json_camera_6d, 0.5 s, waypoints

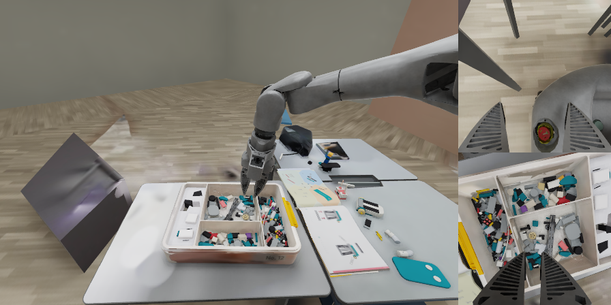R 76 140 661, -9 80 59, -96 -23 17, 29. L -241 603 545, 1 63 77, 100 1 -2, 119. Base. Camera 590, 0 -86 -51
{"right": {"position": [0.076, 0.140, 0.661], "rotation": [-0.272, 0.553, -0.788, -0.958, -0.233, 0.167], "gripper": 0.029}, "left": {"position": [-0.241, 0.603, 0.545], "rotation": [0.019, -0.773, 0.634, 1.000, 0.011, -0.016], "gripper": 0.119}, "base": [0.000, 0.000, 0.000]}

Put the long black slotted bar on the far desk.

{"right": {"position": [0.017, 0.161, 0.674], "rotation": [-0.333, 0.504, -0.797, -0.936, -0.281, 0.213], "gripper": 0.030}, "left": {"position": [-0.241, 0.603, 0.545], "rotation": [0.019, -0.773, 0.635, 1.000, 0.012, -0.015], "gripper": 0.119}, "base": [0.000, 0.000, 0.000]}
